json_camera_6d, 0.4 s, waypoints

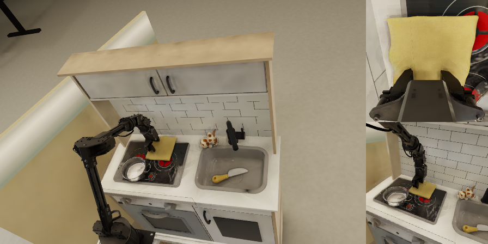R -116 90 1125, 29 63 72, -24 78 -58, 42. Camera 851, -28 -64 -71
{"arm": {"position": [-0.116, 0.090, 1.125], "rotation": [0.926, 0.003, -0.377, -0.238, 0.780, -0.579], "gripper": 0.042}}

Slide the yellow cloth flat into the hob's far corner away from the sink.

{"arm": {"position": [-0.177, 0.092, 1.151], "rotation": [0.938, -0.051, -0.343, -0.183, 0.765, -0.617], "gripper": 0.043}}
